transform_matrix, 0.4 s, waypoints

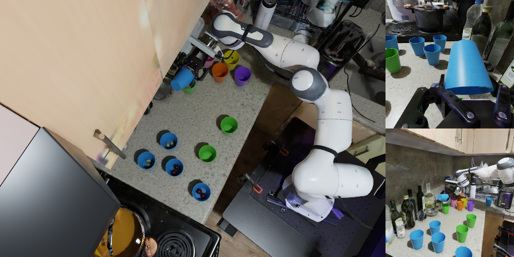R 682 -57 158, 0 93 -36, 100 2 3, 78. Camera 285 389 1424, 17 -22 -96, -79 -61 0
matrix: -0.035 0.999 -0.005 0.682 0.356 0.017 0.934 -0.057 0.934 0.031 -0.357 0.158; gripper: 0.078

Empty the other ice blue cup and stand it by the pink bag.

matrix: 0.006 1.000 -0.004 0.686 0.124 0.003 0.992 -0.063 0.992 -0.006 -0.124 0.148; gripper: 0.038
